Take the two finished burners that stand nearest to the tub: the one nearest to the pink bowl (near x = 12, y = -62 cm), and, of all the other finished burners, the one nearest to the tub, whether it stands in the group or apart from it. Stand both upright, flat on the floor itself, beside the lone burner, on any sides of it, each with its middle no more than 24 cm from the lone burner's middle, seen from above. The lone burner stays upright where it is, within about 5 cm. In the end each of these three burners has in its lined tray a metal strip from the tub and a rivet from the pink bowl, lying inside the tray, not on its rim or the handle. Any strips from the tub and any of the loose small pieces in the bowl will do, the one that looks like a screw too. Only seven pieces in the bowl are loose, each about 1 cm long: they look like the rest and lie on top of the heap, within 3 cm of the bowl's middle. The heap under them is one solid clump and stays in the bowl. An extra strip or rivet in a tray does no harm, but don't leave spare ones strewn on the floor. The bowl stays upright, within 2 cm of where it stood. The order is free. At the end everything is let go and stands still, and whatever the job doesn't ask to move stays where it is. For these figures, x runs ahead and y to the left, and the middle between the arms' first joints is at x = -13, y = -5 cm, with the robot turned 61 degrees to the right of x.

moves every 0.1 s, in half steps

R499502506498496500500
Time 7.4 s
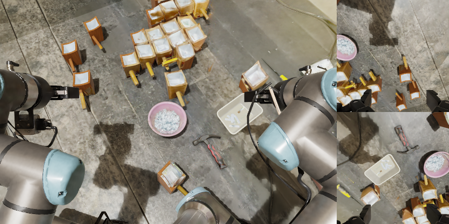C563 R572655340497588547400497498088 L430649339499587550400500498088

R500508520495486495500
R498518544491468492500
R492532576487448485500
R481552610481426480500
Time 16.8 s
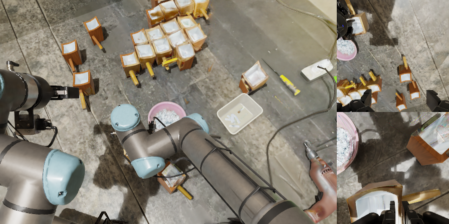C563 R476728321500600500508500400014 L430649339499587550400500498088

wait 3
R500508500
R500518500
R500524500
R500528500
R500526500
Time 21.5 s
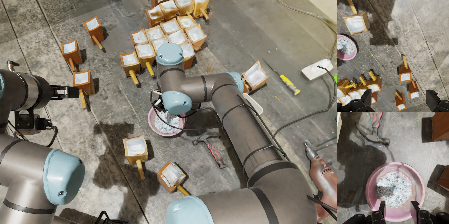C563 R508717367500600500424500435044 L430649339499587550400500498088

R724496669498624500500
R686498633498600500500
R710500629500606500500
R730504619500610500500
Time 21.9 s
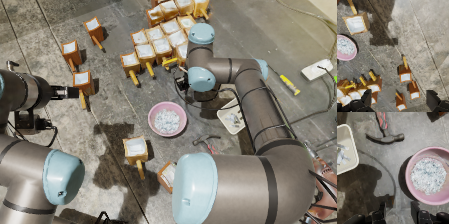C563 R532717385500600500403500476044 L430649339499587550400500498088

R686504590500588500500
R713506587500596500500
R729508580500602500500
R755510575500610500500
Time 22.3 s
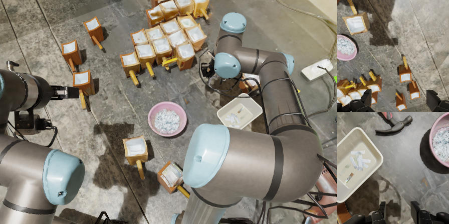C563 R557718397500600500401500517044 L430649339499587550400500498088

R703508555498586500500
R708510544498586500500
R702512530498582500500
R703512522500580500500
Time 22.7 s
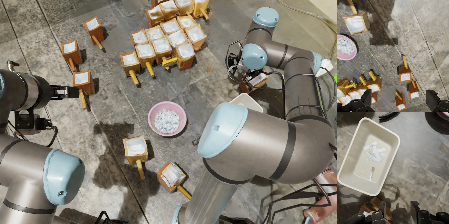C563 R583719403500600500415500552044 L430649339499587550400500498088

R690512516500576500500
R663512509500564500500
R622510503500548500500
R579506501500530500500
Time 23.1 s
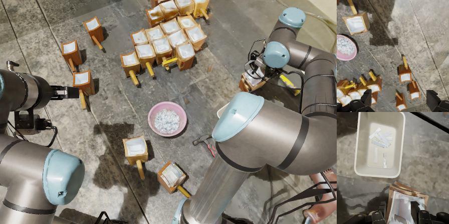C563 R603720404500600500432500573044 L430649339499587550400500498088

R547504499500518500500
R525502499500510500500
R512502500
R506502499
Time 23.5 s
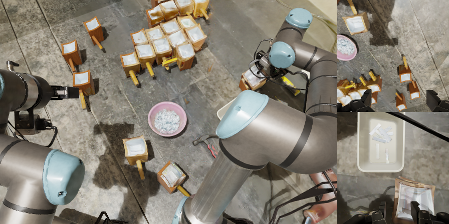C563 R607720404500600500436500577044 L430649339499587550400500498088

hold
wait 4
R498500502500496500500
R499500504500492500500
R501500506500482500500
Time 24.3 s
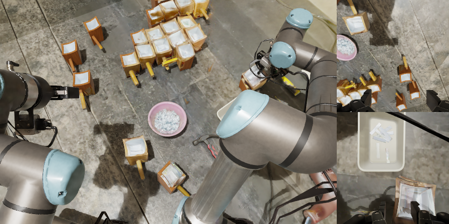C563 R608720404500600500436500577044 L430649339499587550400500498088

R502500511500472500500
R503500515500460500500
R504500519500450500500
R506500523498440500500
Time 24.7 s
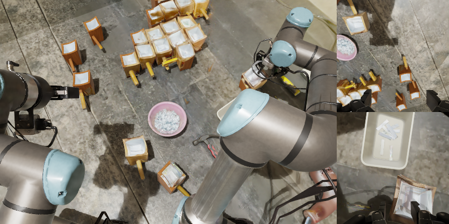C563 R608720406500600500425500566044 L430649339499587550400500498088

R507500528498430500500
R507500530498424500500
R508500532500418500500
R508500532500414500500
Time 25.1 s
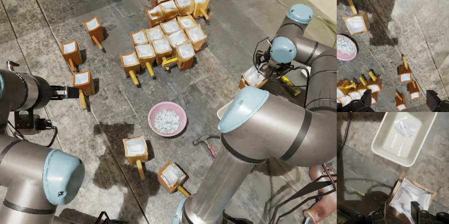C563 R610720410500600500409500541044 L430649339499587550400500498088

R508500532500412500500
R508500532500412500500
R508502532500414502500
R508502532500416502500
